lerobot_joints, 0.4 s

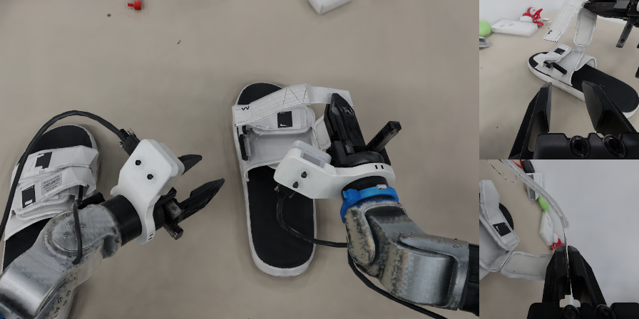R joints -68 -56 73 -20 33 49 -43, 404 -107 137, 99 11 -6, 10 -34 93, 2. L joints -44 55 -39 -5 -58 20 -18, 353 44 92, 55 -76 -34, -81 -59 1, 34. Camera 83 28 661, 45 -4 -89, -8 -100 0
{"right_j1.pos": -68.4, "right_j2.pos": -55.9, "right_j3.pos": 73.1, "right_j4.pos": -20.5, "right_j5.pos": 33.2, "right_j6.pos": 49.1, "right_j7.pos": -43.3, "right_grip.pos": 3, "left_j1.pos": -44.2, "left_j2.pos": 54.7, "left_j3.pos": -38.9, "left_j4.pos": -4.9, "left_j5.pos": -58.4, "left_j6.pos": 20.1, "left_j7.pos": -17.5, "left_grip.pos": 41}

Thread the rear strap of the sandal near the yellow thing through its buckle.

{"right_j1.pos": -68.3, "right_j2.pos": -56.0, "right_j3.pos": 72.8, "right_j4.pos": -20.2, "right_j5.pos": 33.4, "right_j6.pos": 49.1, "right_j7.pos": -43.3, "right_grip.pos": 0, "left_j1.pos": -44.2, "left_j2.pos": 54.8, "left_j3.pos": -38.9, "left_j4.pos": -4.9, "left_j5.pos": -58.4, "left_j6.pos": 20.1, "left_j7.pos": -17.5, "left_grip.pos": 43}
